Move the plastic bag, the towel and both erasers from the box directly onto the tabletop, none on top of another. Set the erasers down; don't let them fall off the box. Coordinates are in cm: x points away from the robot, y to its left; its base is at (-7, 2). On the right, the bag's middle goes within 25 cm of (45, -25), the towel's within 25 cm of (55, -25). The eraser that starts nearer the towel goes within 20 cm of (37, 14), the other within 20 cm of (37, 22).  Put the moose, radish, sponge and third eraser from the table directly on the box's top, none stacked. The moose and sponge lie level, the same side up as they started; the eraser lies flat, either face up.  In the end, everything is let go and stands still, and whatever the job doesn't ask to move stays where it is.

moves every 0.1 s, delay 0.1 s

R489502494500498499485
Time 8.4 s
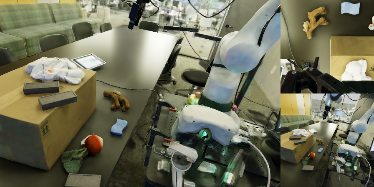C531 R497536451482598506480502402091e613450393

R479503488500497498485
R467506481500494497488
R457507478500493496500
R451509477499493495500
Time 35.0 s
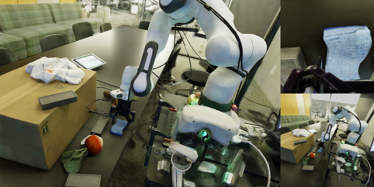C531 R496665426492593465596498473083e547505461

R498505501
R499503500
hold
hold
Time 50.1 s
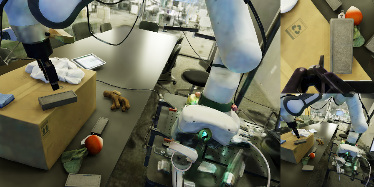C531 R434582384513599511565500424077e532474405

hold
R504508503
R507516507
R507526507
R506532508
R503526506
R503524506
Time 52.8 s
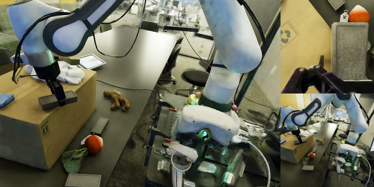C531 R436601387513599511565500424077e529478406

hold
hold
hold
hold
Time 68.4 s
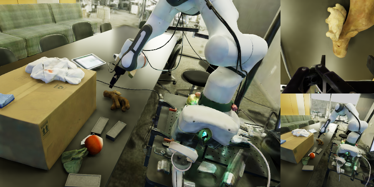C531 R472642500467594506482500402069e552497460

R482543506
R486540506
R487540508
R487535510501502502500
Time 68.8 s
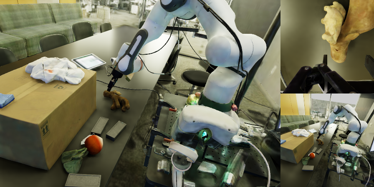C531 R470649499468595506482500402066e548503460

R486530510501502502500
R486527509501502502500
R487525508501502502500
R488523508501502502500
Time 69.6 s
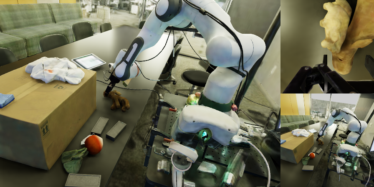C531 R466659501468594506481499402066e545513462

R492518506
R493516506
R495514505
R496512505
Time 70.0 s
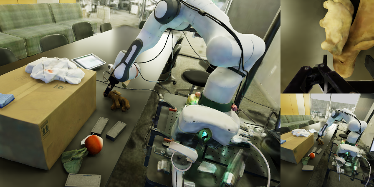C531 R465661501467594506481499402066e545515462

R496510505
R496510505
R497510504
R497509503
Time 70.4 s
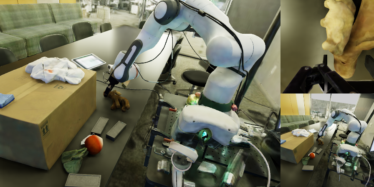C531 R465662502467594506480499402066e544516462

R498507502
R498503502
R498500502
R498498501
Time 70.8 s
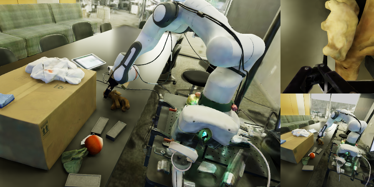C531 R464664502467594506480500402066e544519462

R499498500
hold
hold
hold
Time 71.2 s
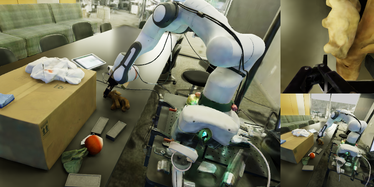C531 R463664503466594507480500402066e544519462

R502499499
R502499499
R502499499
R501499499
R501499499
R501499499
R501499499
R501499499
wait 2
R501499499500500500460
R501498500500500500460
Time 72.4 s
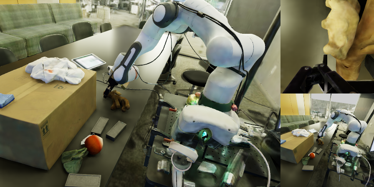C531 R464664503467594507479500402065e544519462

R501498500500500500460
R501498500500500500460
R501498500500500500460
R501499500500500500465
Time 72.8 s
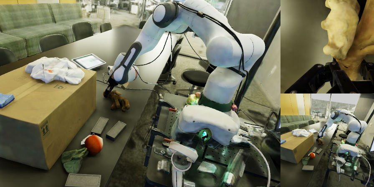C531 R464664502466594507479500402034e544519462

R501499500500500500468
R501499500500500500468
R501499500500500500468
hold
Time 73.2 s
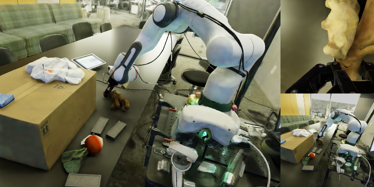C531 R464664502466594507479500402032e544519462

hold
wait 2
R499487501
R499473501
R499451500
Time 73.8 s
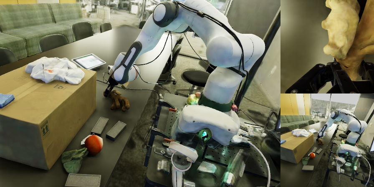C531 R464663503466594507479500402032e544517461

R498433498499499500490
R497421493
R497416487498498498490
R496417481498498497490
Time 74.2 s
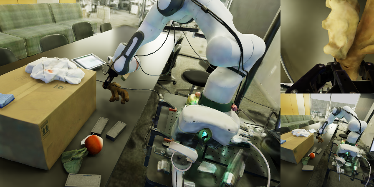C531 R461645504464593509479502402032e546504459

R494419476497498497490
R490422470497498497490
R488424467497498498490
R484428464497499498490
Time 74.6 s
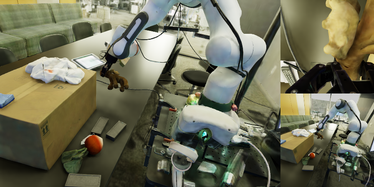C531 R457621500465593509482502402032e551486453

R481430462497499498490
R477434458497499498490
R473436456497499498490
R469440451498499498490
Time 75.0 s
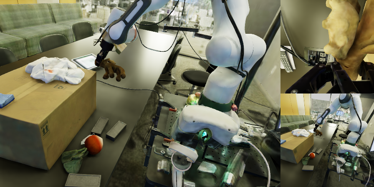C531 R450600490465593508483502401032e554474443

R465444448498499498490
R462449445498499499490
R460453443497499499490
R462461449497499499490
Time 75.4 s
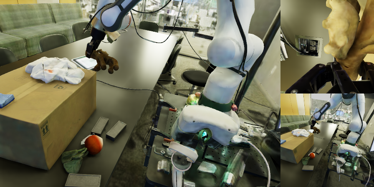C531 R440584475466594508484502401032e554466432

R464469456497499499490
R465475461497499499490
R472482472497499499490
R472485473
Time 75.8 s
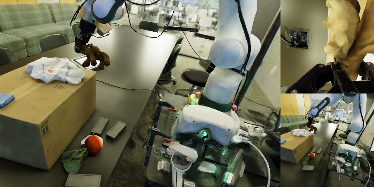C531 R430574460465594507485502401032e552464425

R470486471
R466486466
R470488471
R468491470
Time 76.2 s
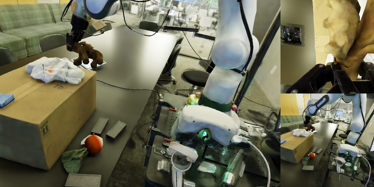C531 R425570452465594506485501401032e550464423

R466494470499498499490
R463496467
R467499473
R465502471
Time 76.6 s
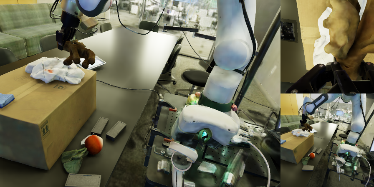C531 R418567442465593506486501401032e548464420

R464504470
R460505466
R465505471
R464507470499498498490
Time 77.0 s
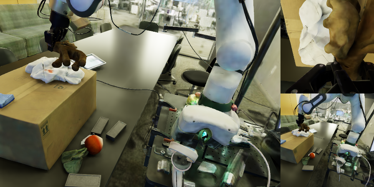C531 R411567433465593506486501401032e543467418

R463510470
R460512467
R465512472
R465516471
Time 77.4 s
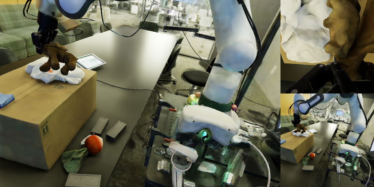C531 R404568424465594505487501401032e538471415

R465520471
R463523468
R467521473499499499490
R468526474
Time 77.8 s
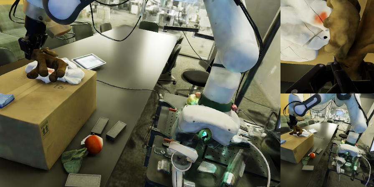C531 R397572415465594505488501401032e532476413

R468530475
R471530478500499499490
R472535479
R474537481
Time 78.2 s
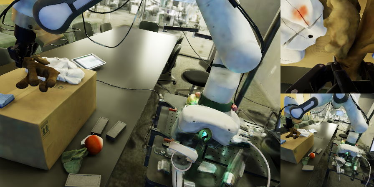C531 R392579408465594504489500401032e526483410

R478530487499499499490
R481530490
R483527493
R484524495
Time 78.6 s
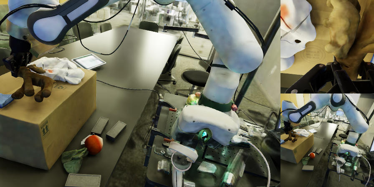C531 R389588404466594504489500401032e522489409

R485523495
R486521495
R486519495
R487516495
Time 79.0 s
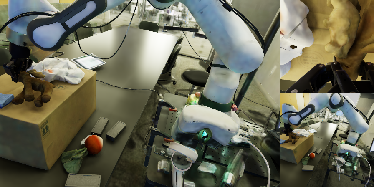C531 R388593403467594504489500401032e520493409

R487515495
R488515496
R488516496
R489515496
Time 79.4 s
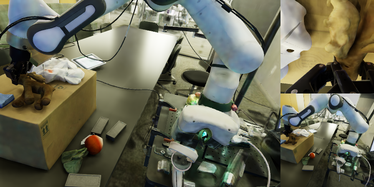C531 R388596403467594504489500401032e519495408

R489512496
R489509496
R489508496
R489507496
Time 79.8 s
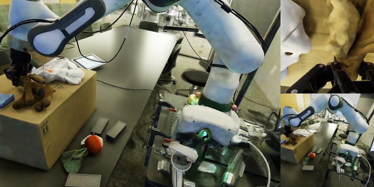C531 R388597403467594504489500401032e518496408

R490507496
R492505497
R494504499
R497502500
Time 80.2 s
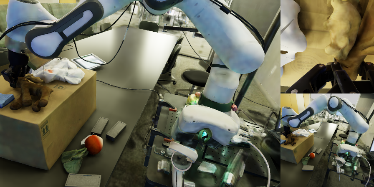C531 R385599402466594504489500401032e517498408

hold
hold
R502499500
R502499500
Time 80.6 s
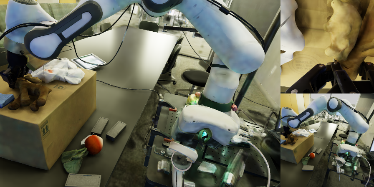C531 R384599402466594504489500401032e517500408

R502499500
R502499500
R502499500
R502499500
R502499500
R502499500
R502499500
R502499500
R502499500
R502499500
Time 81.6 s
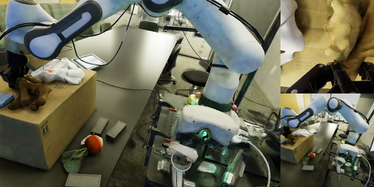C531 R384599402466594503489500401032e517500408

R502499500
R502499501
R502499501
R502498501501499499533
R502498501501499499533
R502498500500500500533
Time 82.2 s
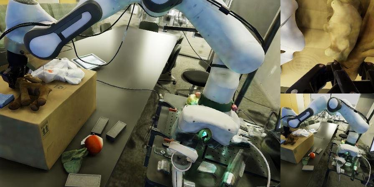C531 R385599402466594503490500401035e517500408

R501497500500500500525
R504486499500500500516
R508476499500500500508
R513456499500497498500
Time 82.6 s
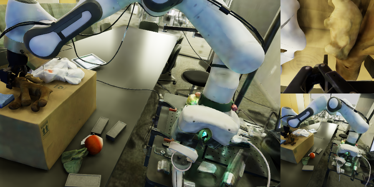C531 R385598402466594504490500400064e517498408

R518442499499494496500
R523433507499488493500
R527431514499483491500
R535441527499480489500
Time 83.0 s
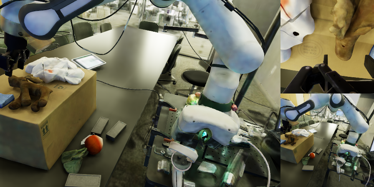C531 R388582403470595502497501400064e521490408

R539451536499478489500
R539468538500480490500
R537480537500482491500
R533489531500484493500
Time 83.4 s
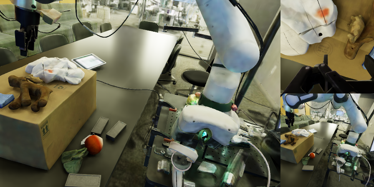C531 R399566415482598498518501402064e528482414

R532496529500485493500
R532499530501485494500
R525500522500489495500
R523502521501490496500
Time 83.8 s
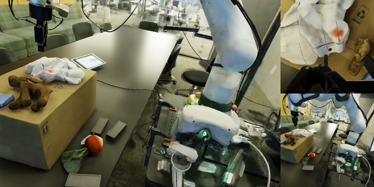C531 R408565425491600497533501406064e531478417

R522504520501490496500
R517504515501492498500
R515506515501493498500
R514506514501494498500
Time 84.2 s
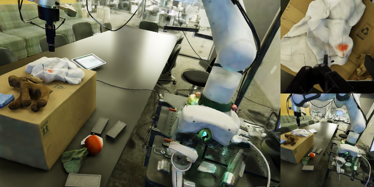C531 R414566431496600498542500409064e533477419

R512506512501494499500
R510506512501495499500
R508505511502495499500
R507505510502496500500
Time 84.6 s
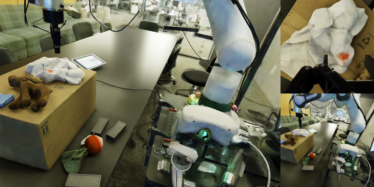C531 R418569434499600498547499412064e534476421

R505504509502497500500
R505504509502497500500
R504504510502497500500
R504504511503497500500
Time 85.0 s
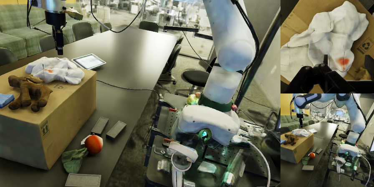C531 R420570435500600498550498413064e534476421

R503504510503498501500
R501502508503499501500
R499501507
R498499507502499502500
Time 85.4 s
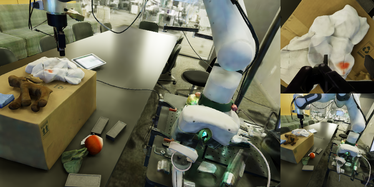C531 R421572436502600498551497414064e535476422

R498499507502499502500
R498499506502499502500
R498499505
R497499502
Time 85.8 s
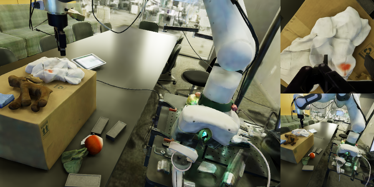C531 R421572437502600499551499414064e535476422

R497500500
hold
hold
hold
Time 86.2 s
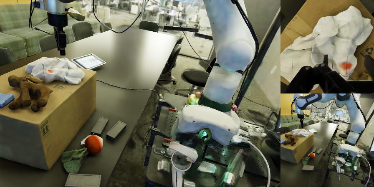C531 R420572438500600500552500415064e535476422

hold
hold
R501510499500502500500
R502521498
R502534497500504500500
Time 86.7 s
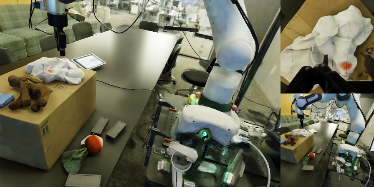C531 R420572438500600500552500415064e535476422

R502543498500505500500
R500545500501505500500
R498543501501505499500
R497531501501505499500
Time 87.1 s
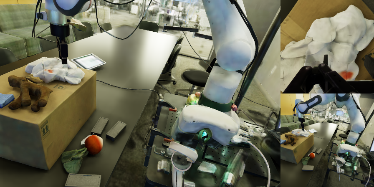C531 R422583437500600499551500414064e534477423

R495525501501504500500
R494522501501503500500
R494519501501503500500
R494519500501503500500
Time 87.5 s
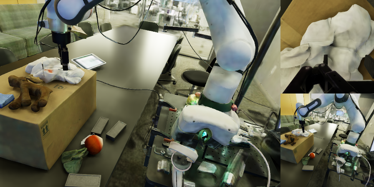C531 R422589437500600499549499413064e533480424

R494519500502503500500
R495520500502502499500
R496521500
R496523500
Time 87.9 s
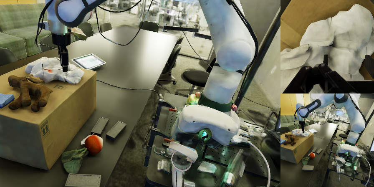C531 R422591437499600499549500413064e532480424

R496526500
R496529500
R496529500
R496529500
R496528500
R496528500
R496528500
R497528500
R497528500
R497528500
R497528500
R497528500500502499460
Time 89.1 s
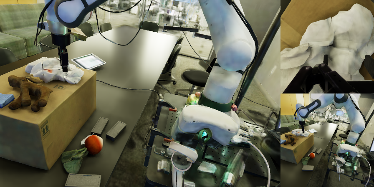C531 R422591437499600500549500413065e532480424

R497528500500503499460
R497529500500503499460
R500530497499502498460
R502531495499502497460
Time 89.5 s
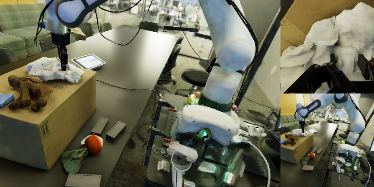C531 R420590438497600501549502413039e532481424

R503531493499502496466
R503530493499502496472
R503528495499502496473
R503528495499502496474
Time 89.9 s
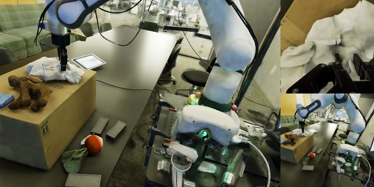C531 R420591438497600501549502413027e532481424

R503527495499502496474
R503527495499502496490
R503527495499502496490
R503527495499502496490
